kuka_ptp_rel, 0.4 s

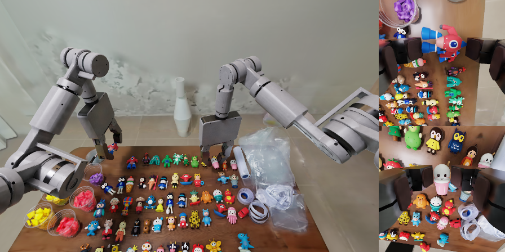R joints -19 95 45 -43 41 103 19, 569 -114 93, 0 0 -100, 23 -97 0, 33. L joints -143 -95 112 -71 -16 121 -110, 615 363 131, 0 0 -100, 99 -14 0, 66. Torso joints 314. Base. Camera 60 1 801, 73 0 -68, 0 -100 -1

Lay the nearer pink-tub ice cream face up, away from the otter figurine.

R: GRIP(32.0)
L: GRIP(60.4)
SET_base({forward -16.1, left -11.1, turn_left 0.00})
